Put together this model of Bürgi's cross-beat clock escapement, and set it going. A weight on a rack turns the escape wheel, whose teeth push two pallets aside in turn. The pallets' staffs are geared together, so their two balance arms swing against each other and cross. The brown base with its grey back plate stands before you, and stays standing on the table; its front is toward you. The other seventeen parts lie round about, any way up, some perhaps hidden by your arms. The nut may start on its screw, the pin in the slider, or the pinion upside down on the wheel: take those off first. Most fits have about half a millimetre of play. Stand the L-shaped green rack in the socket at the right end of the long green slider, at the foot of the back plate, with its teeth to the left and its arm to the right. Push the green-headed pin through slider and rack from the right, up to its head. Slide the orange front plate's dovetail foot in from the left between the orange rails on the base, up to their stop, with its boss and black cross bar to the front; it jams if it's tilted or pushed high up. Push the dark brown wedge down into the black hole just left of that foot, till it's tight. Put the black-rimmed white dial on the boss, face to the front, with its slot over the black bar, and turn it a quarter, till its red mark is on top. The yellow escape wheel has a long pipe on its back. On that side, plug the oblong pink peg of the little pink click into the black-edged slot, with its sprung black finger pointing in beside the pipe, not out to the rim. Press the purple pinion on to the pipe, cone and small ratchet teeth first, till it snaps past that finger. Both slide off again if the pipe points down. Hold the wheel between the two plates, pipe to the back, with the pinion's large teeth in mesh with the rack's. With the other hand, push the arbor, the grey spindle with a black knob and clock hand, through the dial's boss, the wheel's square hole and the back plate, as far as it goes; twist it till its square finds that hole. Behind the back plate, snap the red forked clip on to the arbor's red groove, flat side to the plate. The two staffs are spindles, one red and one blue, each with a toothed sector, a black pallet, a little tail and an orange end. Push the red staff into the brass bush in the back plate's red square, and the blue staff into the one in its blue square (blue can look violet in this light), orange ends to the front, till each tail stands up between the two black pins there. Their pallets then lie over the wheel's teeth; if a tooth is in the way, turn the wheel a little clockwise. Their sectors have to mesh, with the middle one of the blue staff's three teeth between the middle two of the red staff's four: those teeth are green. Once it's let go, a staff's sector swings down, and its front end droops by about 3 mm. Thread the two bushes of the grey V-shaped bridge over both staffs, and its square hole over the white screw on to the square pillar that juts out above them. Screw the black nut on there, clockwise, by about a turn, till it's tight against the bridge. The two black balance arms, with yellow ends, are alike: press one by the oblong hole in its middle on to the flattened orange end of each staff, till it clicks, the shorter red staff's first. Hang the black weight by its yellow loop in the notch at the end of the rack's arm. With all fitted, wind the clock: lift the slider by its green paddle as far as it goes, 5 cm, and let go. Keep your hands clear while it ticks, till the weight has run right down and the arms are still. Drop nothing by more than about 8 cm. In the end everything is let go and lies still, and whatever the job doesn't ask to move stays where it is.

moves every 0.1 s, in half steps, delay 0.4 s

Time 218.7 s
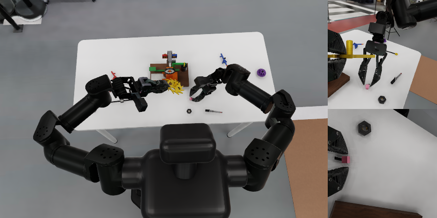C572 R536809363449584482465499594024e612719309 L504757361583551524460583461006e392713285

R500500497500500500489
R502500499500500500489
R501500502500500500489
hold
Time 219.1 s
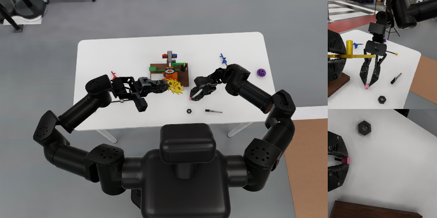C572 R536809363449584482465499594012e612719309 L504757361583551524460583461006e392713285

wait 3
R501480502
R500458500
R497440502509492498490
R498434504518482496490
R497448502522476495490
R497466502523474494490
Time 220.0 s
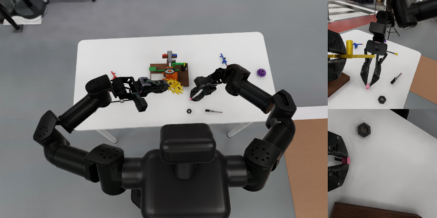C572 R536806362449584481465500594012e613717309 L504757361583551524460583461006e392713285

R496474498526470495490
R494472499529470495490
R494472499530470496490
R493472498530470499490
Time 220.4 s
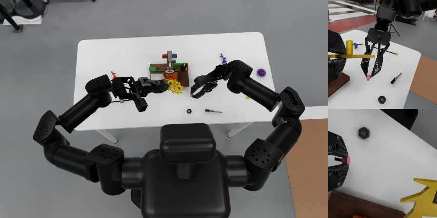C572 R536797363455588486450488586012e617712308 L504757361583551524460583461006e392713285

R496472498530470502490
R496472498530470502490
R496474498530470502490
R495472497529470505490
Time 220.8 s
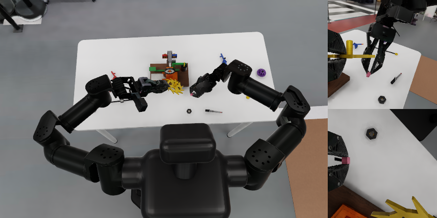C572 R535792363460591497433473569012e620709307 L504757361583551524460583461006e392713285

R496472498528472506490e518496481
R497474500528472506490e516498482
R493474498526470507490
R495474497525470509490
